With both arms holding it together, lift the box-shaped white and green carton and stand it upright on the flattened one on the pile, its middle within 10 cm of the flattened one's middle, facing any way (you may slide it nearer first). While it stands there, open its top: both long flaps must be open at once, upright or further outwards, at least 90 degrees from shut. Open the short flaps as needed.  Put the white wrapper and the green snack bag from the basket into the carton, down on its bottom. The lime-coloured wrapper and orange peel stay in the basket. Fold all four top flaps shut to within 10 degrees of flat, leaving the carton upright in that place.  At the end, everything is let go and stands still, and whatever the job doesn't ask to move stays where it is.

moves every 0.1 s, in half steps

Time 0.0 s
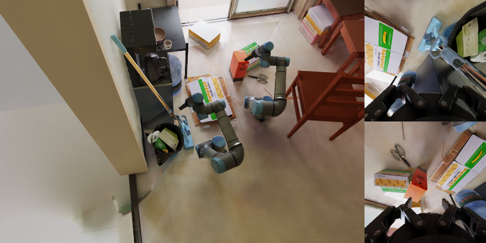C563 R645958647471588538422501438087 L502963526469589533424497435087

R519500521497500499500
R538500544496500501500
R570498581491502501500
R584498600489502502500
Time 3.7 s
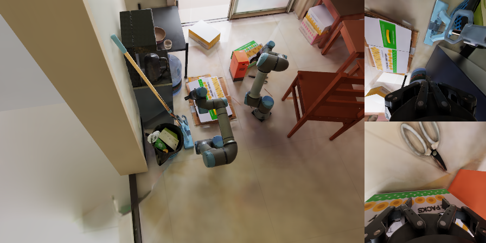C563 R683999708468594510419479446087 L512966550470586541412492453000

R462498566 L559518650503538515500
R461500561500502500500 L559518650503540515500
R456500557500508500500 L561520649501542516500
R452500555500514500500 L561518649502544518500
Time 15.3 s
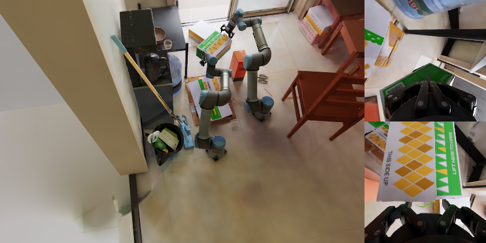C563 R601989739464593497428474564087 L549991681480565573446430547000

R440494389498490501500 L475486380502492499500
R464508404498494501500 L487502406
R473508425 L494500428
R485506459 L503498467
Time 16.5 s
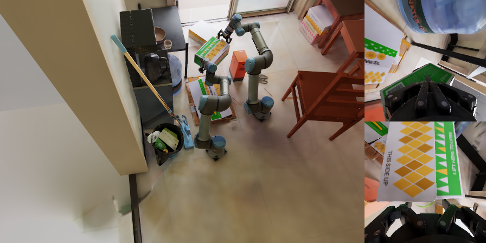C563 R594990721464593496425474561087 L544992660477565572445430545000

R489520436 L503512446
R486532394 L502526403
R485536378 L501530385
R486542361 L501534370
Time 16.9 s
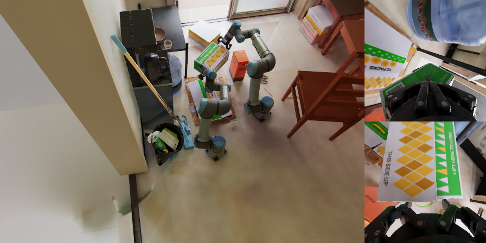C563 R593995704464593495425474561087 L543997643477565572445430545000

R486542361 L500534371
R488544360 L500536371
R486542361 L500536371
R488542360 L501536370
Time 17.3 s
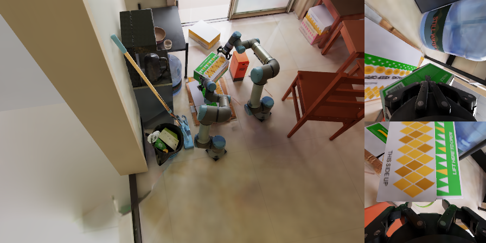C563 R592999680464593495425474561087 L542999619477565572445430545000

R486542361 L500536371
R487544363 L500536371
R488544365 L499536374
R489544366 L501536377
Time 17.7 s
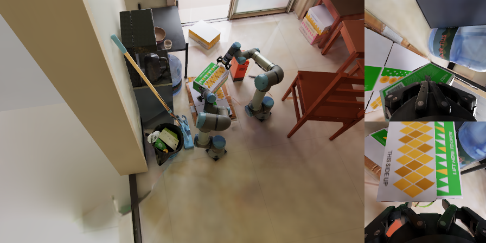C563 R590999656464593496425474561087 L541999596477565572445430545000

R490542371 L499538381
R490544397 L501538406
R491544420 L502540430
R493556457 L504550466
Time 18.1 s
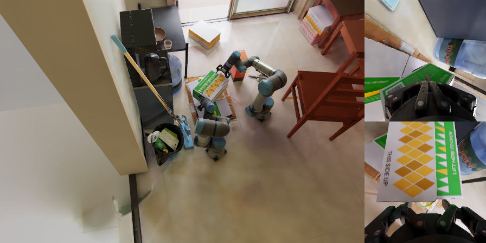C563 R589999639464593496425474561087 L540999579477565572445430545000

R494564473 L504558483
R495558489 L504554499
R496544491 L506538501
R497532495 L505526504
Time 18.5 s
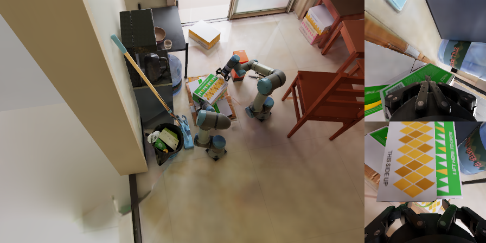C563 R589999638464593496425474561087 L540999578477565572445430545000

R498530494 L504524502
R513520513 L492512488
R528508532 L481498474
R531488537 L478462474
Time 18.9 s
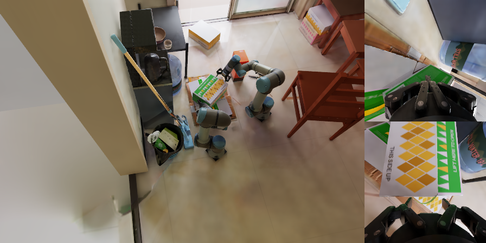C563 R592999641464593495425474561087 L538999575478565573445430545000

R519468526 L487432487
R508428512 L499388491501494497500
R505400508 L500370486498490494500
R497382495501500494500 L510370467493478485500
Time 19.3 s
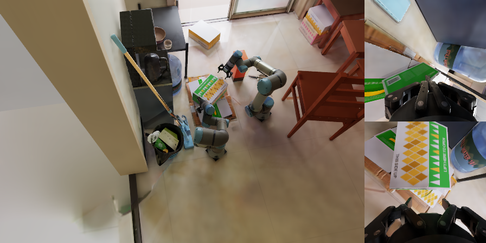C563 R594999643464593495425475561087 L538999572476567571441432544000

R488390482502500489500 L515390454486470478500
R466404455504502476500 L527408435479454468500
R451418436504504469500 L530414425475446461500
R437432417504504459500 L536420417473440458500
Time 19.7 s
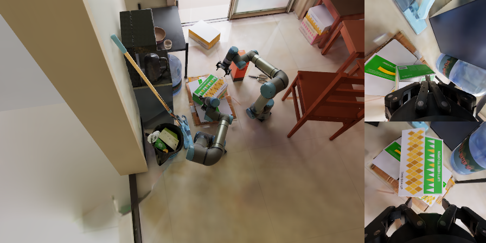C563 R588999635479598497423485561087 L542998561473581553419452532000

R433440412503504457500 L538422416472438456500
R443456427503504465500 L540422414472438456500
R458468446503504475500 L540422414471438455500
R481488474501502487500 L540424414470440458500
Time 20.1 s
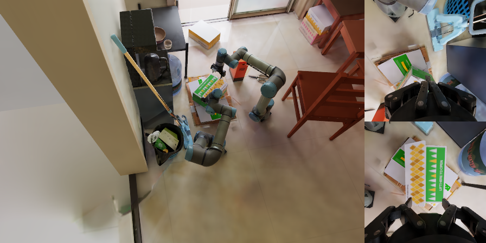C563 R579993624498600499422499563087 L548986547480593530403477507000

R490494488 L539426417470440458500
L532438432477450465500
L524452446481460472500
L513474472491480487500
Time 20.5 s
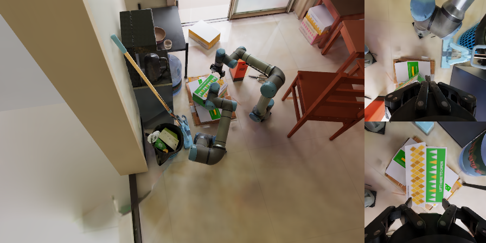C563 R578992623500600500422500563087 L555975534496599511403498478000

L505486490496492493500
hold
hold
hold
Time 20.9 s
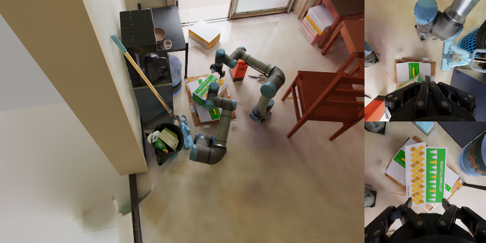C563 R578992623500600500422500563087 L555973533498600508403500474000

hold
R486514493490500488460 L494496487503496501540
R470528484478500474460 L485496474503494501540
R459538477469498463460 L476494456504490502540
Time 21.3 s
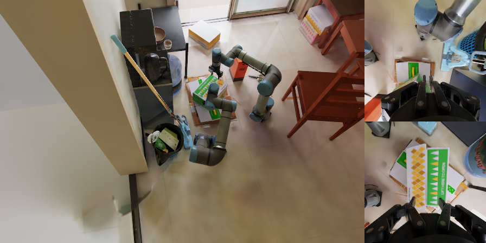C563 R575995621510599491423513563062 L554972530498599510404501472019

R459540477469498463460 L472496446501490502540
R459540477467498464460 L465492432503488501540
R457540478467500464460 L460492424503488501540
R459540477469500463466 L454490415504486502536
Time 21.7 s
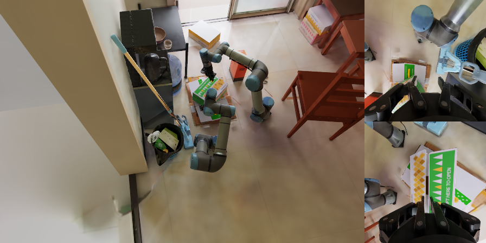C563 R567999617532590472429543556012 L548971518496599512406501465070

R461540477471500466482 L453492413504486502523
R473542477476498470492 L450492413504486502510
R485544477480500477500 L447494415503486501500
R503548475487500484500 L451496425503484501500
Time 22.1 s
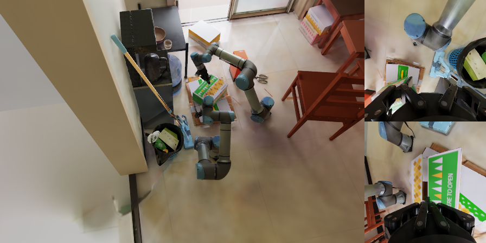C563 R563999613546579460437561549000 L540969505494599514409500458087

R514552474493500493500 L455496434506484501500
R527544473 L458496439506484501500
R530534473 L455498438506484501500
R538494470 L449500433506482501500
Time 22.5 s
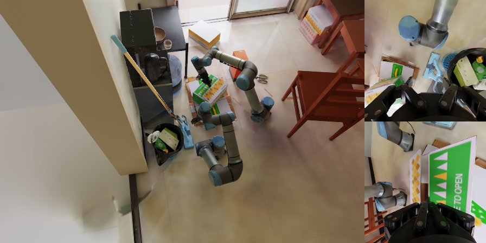C563 R567999607549576458440565547000 L530968492491598517415501448087

R541464468 L445500431506482501500
R549432461 L440502427504482502500
R555428457 L437502429503482501500
R564436449 L435504433504484502500
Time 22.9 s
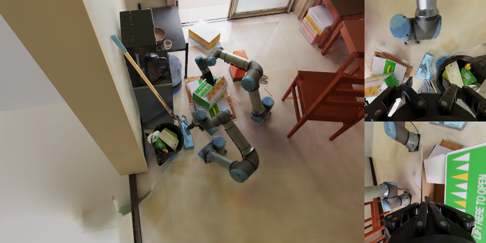C563 R576999601549576458439564547000 L520968479488598518421502438087

R570448447 L434506435506484501500
R575474439 L432506444506484501500
R577490438 L431510449504482499500
R563504450 L429512460506484501500
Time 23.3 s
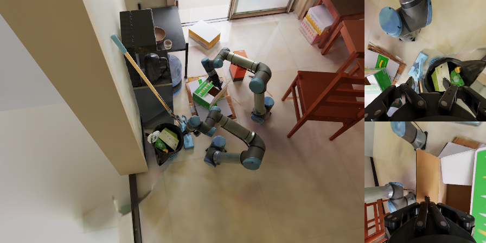C563 R589999590549576458439565547000 L507969469486597520428504431087

R545504463 L430514466506484501500
R513484491 L424520475506486501500
R493464507 L420524480503486501500
R466438529503500505500 L415528491504486502500
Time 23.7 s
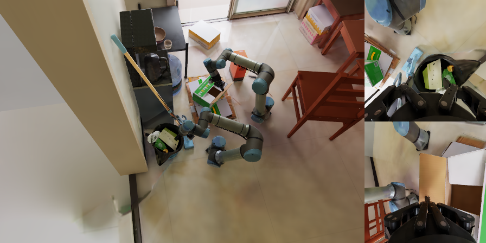C563 R592998588549577458439564547000 L493973465483596521435505424087

R457434537509500511500 L413530499504486502500
R457450537521502525500 L413534509504488499500
R466474532527502535500 L413538513504488499500
R473500525539502549500 L417536516503490501500
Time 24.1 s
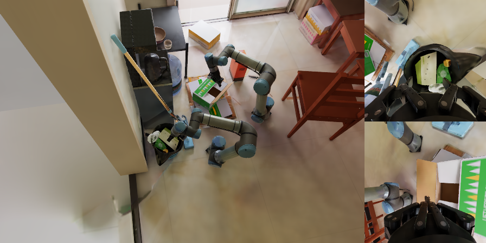C563 R584991594535588469430547554000 L478979466480595522441507420087

R475510524545502554500 L423532514503490501500
R475520521550502563500 L437530510
R475520521551502564500 L444522510
R479518519547502558500 L459516507
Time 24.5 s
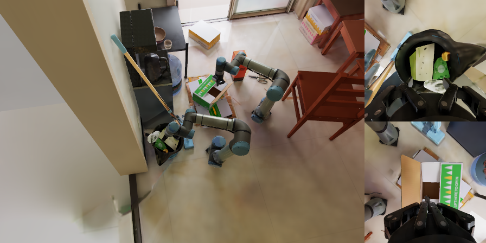C563 R580994598503600494422506562000 L467983468480595522443507418087

R481514515542502549500 L468512506
R489508509523500528500 L485506503
R497504502510500512500 L494502502
hold
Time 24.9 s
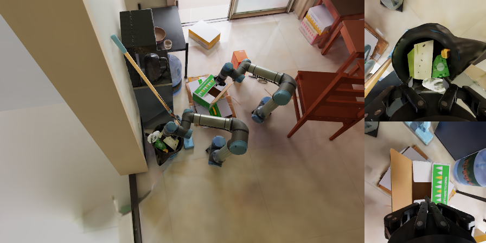C563 R578996600481598512424478562000 L463985469480595522443507418087

hold
hold
hold
R493524507507500510500
R486548511514500517500
